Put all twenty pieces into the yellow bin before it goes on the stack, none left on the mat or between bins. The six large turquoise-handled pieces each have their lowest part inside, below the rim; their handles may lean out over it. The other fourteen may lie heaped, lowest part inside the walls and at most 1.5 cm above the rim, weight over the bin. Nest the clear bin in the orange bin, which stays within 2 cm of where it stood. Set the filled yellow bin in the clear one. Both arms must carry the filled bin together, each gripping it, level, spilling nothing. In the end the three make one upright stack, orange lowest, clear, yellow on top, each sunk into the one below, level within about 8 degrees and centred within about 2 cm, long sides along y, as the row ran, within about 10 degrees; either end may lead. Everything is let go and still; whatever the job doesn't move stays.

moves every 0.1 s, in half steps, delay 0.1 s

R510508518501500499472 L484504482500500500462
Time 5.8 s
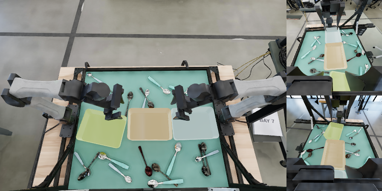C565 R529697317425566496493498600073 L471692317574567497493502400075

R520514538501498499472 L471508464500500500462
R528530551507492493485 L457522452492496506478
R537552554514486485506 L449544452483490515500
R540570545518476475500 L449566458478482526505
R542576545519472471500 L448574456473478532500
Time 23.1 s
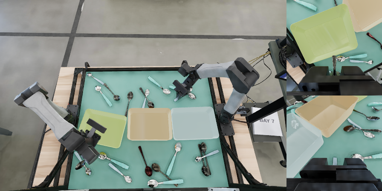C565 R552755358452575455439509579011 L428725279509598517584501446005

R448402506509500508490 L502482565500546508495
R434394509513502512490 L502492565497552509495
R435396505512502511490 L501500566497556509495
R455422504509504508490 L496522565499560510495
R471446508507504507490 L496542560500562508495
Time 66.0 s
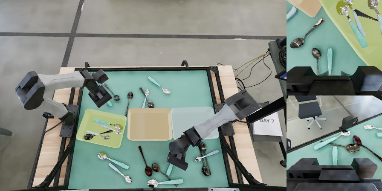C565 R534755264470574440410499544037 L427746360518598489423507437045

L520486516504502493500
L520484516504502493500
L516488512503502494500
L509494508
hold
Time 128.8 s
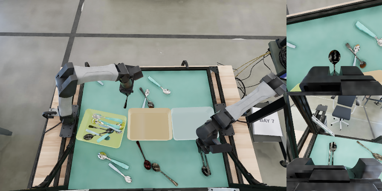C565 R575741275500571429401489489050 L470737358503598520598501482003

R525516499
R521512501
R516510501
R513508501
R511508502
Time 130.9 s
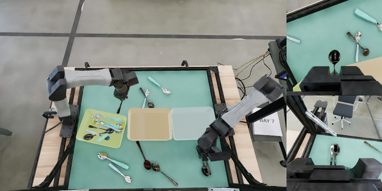C565 R577750268503572431401494490050 L462733347503598519595503469003

R504528496507504490500 L461478442500554497497
R500518494505502494500 L467480444500556494497
R500512497 L470482447501556493497
R499508499 L470484450501556493497
R497506497 L470486453500556494497
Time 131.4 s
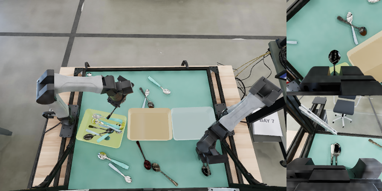C565 R578754267504574433400498491050 L455731336507599515580503441003

R497504497 L470490453500556494497
R497504497 L470492453500556494497
R497502497 L470492453500556494497
R496498496 L472494454501556493497
R496496496 L472496454501556493497
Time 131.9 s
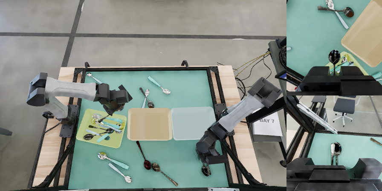C565 R578755268505575434400499491050 L448731325512599510553502416003

R496496496 L469498454501556493497
R496496496 L469500454500556494497
R496496496 L469502454498554493497
R497496497 L470504453498554493497
L467510450498554493497
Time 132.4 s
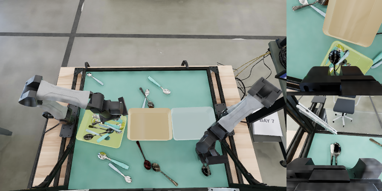C565 R577755267505575434400499491050 L442733316514599505522502402003

L466514449498554493497
L465522450500552494497
L467528453500550494497
L479518470500534494497
L481522477500526494497
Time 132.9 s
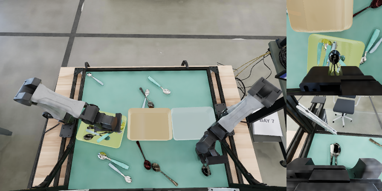C565 R577755267505575434400499491050 L436738306516599500493501400003

L488524481498522493497
L484526479498522493497
L487516488500516494497
L491514492498510496497
L497514494500506494497
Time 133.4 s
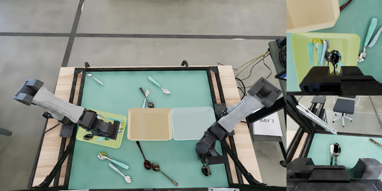C565 R577755267505575434400499491050 L433743303517599498481501402003

L497516494498506496497
L493518496
L493520496
L491522495
L491522495
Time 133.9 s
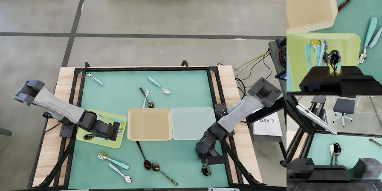C565 R577755267505575434400499491050 L433746302518598497480501402003

L491516497
L493508499
L496504499
L497504497
L497504497
L497504497
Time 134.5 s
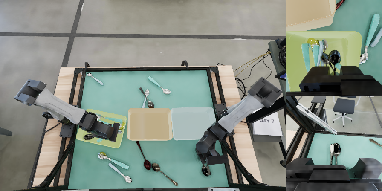C565 R577755267505575434400499491050 L433748302518598497479501402003

L496504499
hold
hold
hold
hold
